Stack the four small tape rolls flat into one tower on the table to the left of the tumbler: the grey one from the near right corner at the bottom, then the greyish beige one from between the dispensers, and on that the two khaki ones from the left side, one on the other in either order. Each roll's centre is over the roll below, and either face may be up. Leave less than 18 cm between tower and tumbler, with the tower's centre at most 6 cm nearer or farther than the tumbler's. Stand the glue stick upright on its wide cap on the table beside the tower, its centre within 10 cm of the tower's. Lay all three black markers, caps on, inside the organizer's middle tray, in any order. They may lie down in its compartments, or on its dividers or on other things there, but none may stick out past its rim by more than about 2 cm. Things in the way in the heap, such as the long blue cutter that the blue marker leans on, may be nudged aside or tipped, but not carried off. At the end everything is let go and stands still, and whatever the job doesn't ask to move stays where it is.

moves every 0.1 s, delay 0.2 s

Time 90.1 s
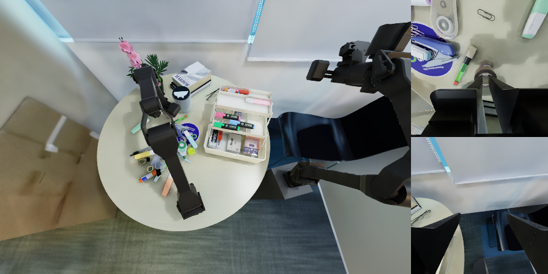C565 R617593358511564576599503483086 L454649355505599510415499552012

L499500500500500500509
L501500500500500499509
L500500500500500499509
L499500500500500500509
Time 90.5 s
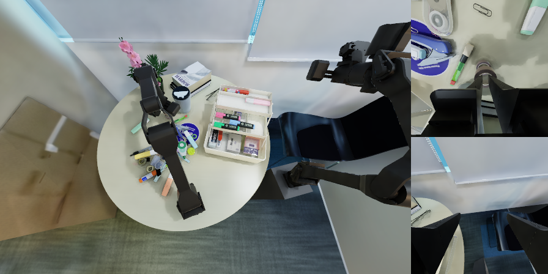C565 R617593358511564576599503483086 L454650356506599510415499553012

L500501500500500500509
L500501500500500500509
L500501500500500500509
L500499500500500500509
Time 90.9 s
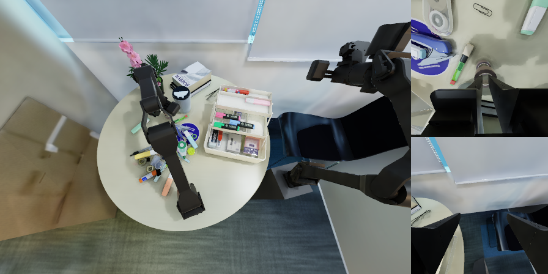C565 R617593358511564576599503483086 L454650356506599510415500552012

L500501500500500500509
L499504499500500500509
L499505499500500500509
L500505500500500500509
L501505500500500500509
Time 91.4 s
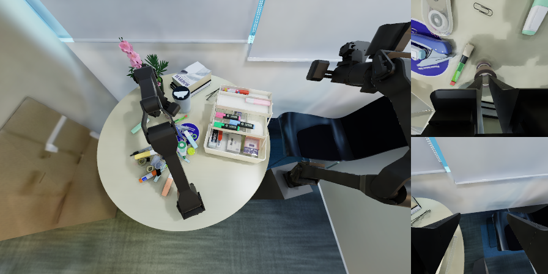C565 R617593358511564576599503483086 L454651356506599510415500553012

L500505500500500500509
L500504500500500500509
L499504501500500500509
L500505500500500500509
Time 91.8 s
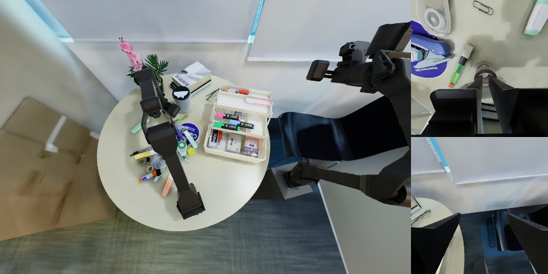C565 R617593358511564576599503483086 L453653356506599510415500552012

L500505499500500500509
L500505500500500500509
L500504500500500500509
L500504500500500500509
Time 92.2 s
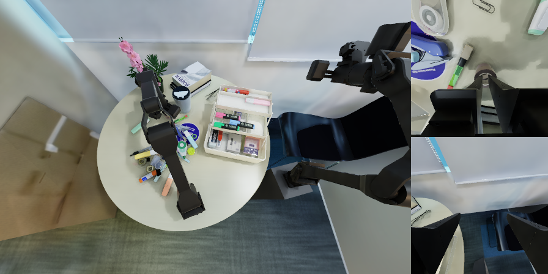C565 R617593358511564576599503483086 L453655356506599510415500553012

L500505500500500500509
L500504500500500500509
L501502500500500500509
L500501499499500500509
